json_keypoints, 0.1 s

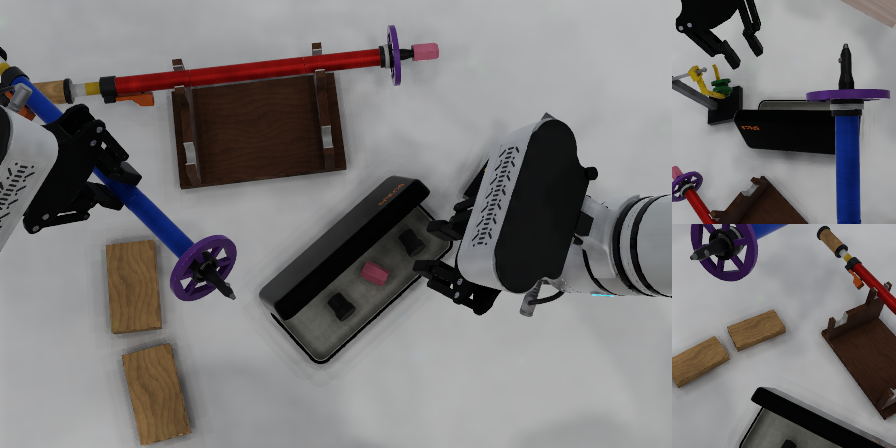R 321 -84 153, 27 48 -84, 87 -49 0, 25. L 395 140 202, 0 -50 -87, -62 68 -39, 15. Camera 152 22 924, 25 -4 -97, -16 -99 0
{"right": {"points": [289.3, -141.3, 253.5, 301.8, -72.7, 153.2, 341.1, -95.0, 153.1]}, "left": {"points": [395.0, 199.9, 306.1, 384.3, 152.2, 195.1, 405.9, 128.6, 208.6]}}

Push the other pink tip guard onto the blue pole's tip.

{"right": {"points": [287.2, -127.1, 230.0, 302.0, -66.9, 124.8, 338.8, -93.3, 124.6]}, "left": {"points": [397.5, 197.6, 306.1, 392.4, 145.1, 197.8, 402.9, 130.3, 206.3]}}
